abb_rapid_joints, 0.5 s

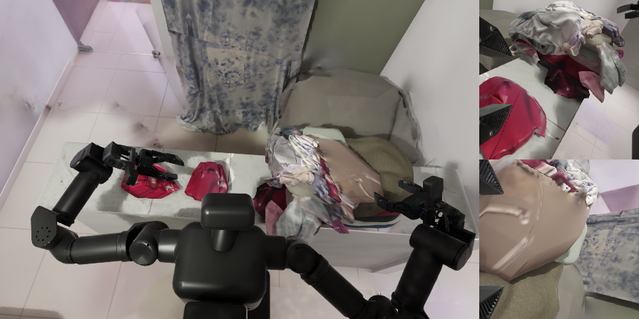R joints 61 -51 -106 -114 -44 55 81, 265 -551 300, 70 40 -59, 49 -87 -1, 103. L joints 43 80 49 -117 32 -43 -65, 312 207 228, 8 -85 -52, -51 41 -75, 60. Camera -179 -43 1240, 48 1 -88, 7 -100 2
T_ROB_R: MoveAbsJ [60.8,-51.3,-106.1,-114.1,-44.4,54.8,81.0], vmax, fine, tool0;
T_ROB_R: g_MoveTo 103.0;
T_ROB_L: MoveAbsJ [43.3,79.9,49.5,-116.7,31.8,-42.7,-64.9], vmax, fine, tool0;
T_ROB_L: g_MoveTo 60.3;

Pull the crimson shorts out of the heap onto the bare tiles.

Stop;
